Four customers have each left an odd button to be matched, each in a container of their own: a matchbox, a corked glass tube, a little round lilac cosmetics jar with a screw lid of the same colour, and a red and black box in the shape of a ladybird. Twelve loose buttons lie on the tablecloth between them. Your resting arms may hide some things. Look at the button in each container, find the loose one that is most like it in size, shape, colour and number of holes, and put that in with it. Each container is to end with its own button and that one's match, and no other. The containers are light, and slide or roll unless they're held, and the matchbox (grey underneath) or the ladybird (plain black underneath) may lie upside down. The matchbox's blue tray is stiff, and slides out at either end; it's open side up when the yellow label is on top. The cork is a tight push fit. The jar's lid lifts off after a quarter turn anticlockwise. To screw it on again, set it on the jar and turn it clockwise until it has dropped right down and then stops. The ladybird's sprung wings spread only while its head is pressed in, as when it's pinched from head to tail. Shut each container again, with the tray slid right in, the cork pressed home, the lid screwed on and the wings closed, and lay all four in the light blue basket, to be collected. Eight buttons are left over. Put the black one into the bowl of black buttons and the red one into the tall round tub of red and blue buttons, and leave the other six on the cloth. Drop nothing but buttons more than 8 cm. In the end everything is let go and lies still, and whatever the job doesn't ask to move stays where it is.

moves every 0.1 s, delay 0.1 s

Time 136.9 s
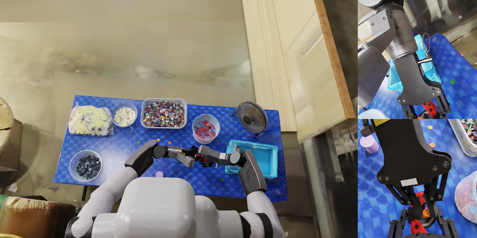C570 R535825316447583518532499595053e586739231 L537817317586550502477543413012e433743263

L502502500
L501500499
hold
hold
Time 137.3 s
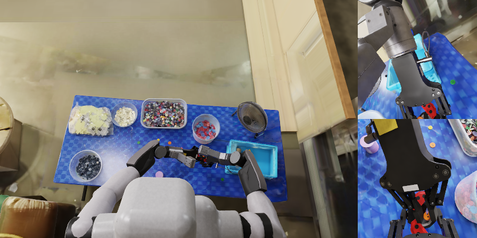C570 R535825316447583518532499595053e586739231 L537817317586551502477543413012e435743263

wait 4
L501500500500500500514
L501500500500500500512
L500500500500500500508
hold
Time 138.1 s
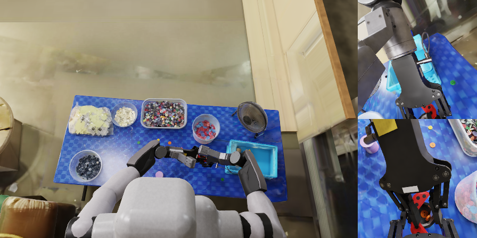C570 R535825316447583518532499595053e586739231 L538817317586550502477543413023e435743263

hold
hold
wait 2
L496496500
L493491500
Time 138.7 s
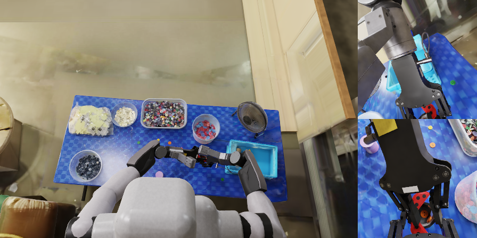C570 R535825316447583518532499595053e586739231 L537817317586550502476544413024e434743263

L490489500
L493491500
L496496500
hold
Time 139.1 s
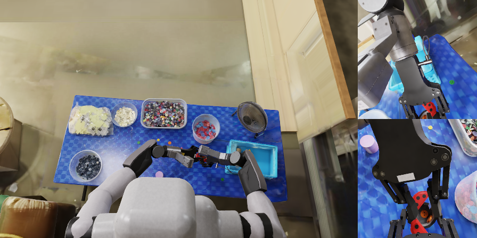C570 R535825316447583518532499595053e586739231 L535813317586550502476544413024e431743262

hold
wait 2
R504499504500504500490e500500498
R517494513500514502490e501498491
R537488522501527504490e503496481
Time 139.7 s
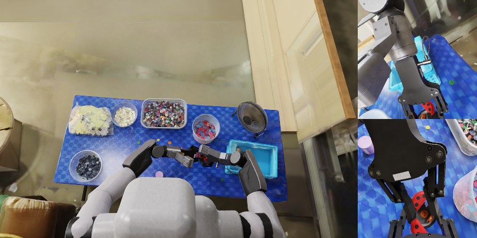C570 R538824319447582523540500592053e586739229 L534813317586550502477543413024e430743261

R561485524501537503490e504493473
R582485516499543501490e505490467
R596485504498544500490e506487466
R599486491497540498490e505485467
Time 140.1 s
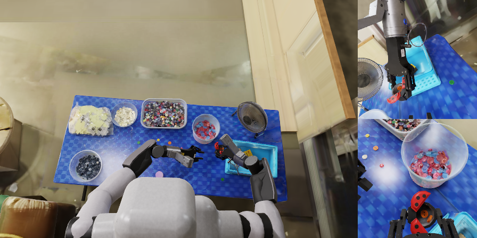C570 R568817328467579551585502552053e587736219 L534813317586550502477543413024e430743261

R591487481496534497490e505485471
R571488478496526497490e504487478
R544493483497515497490e503491486
R517497492498505499490e501496495
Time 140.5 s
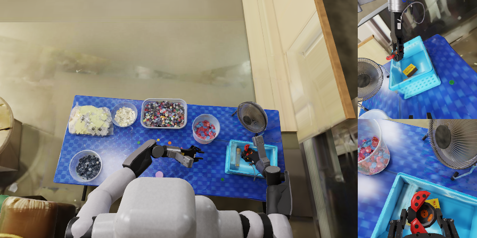C570 R598812320491583555599501516053e588731210 L534813317586550502477543413024e430743261

R504499498
hold
hold
hold
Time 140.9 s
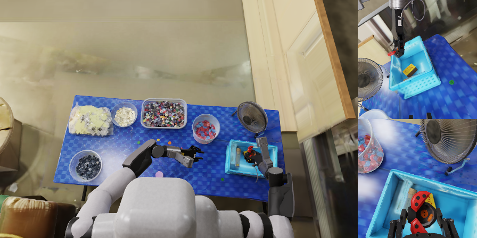C570 R598812320491583555599501515053e588731209 L534813317586550502477543413024e430743261

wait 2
R502499502501501499490e499501500
R506499506502504499490e497503501
R511497512504509499490e495505503
R515496517505513500490e492508505
R519496518506516500490e489510507
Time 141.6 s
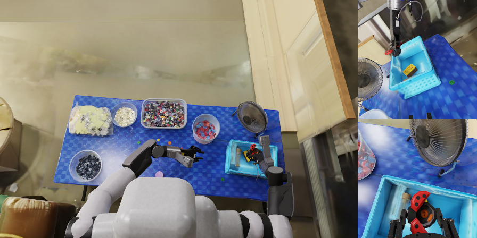C570 R603811324499581559600499504053e586733210 L534813317586550502477543413024e430743261

R524497518506520499490e487512508
R526498515506523500490e485513510
R525500512505524501490e484513511
R524503507503525501490e484513513
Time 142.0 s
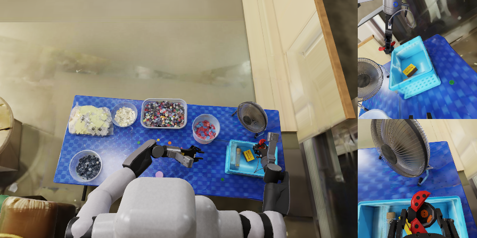C570 R615810329520576562596498471053e581737214 L534813317586550502477543413024e430743261

R520504502501525502490e483513514
R515507497500524503490e482512514
R510510492499523504490e483511514
R506512490497521505490e484510513
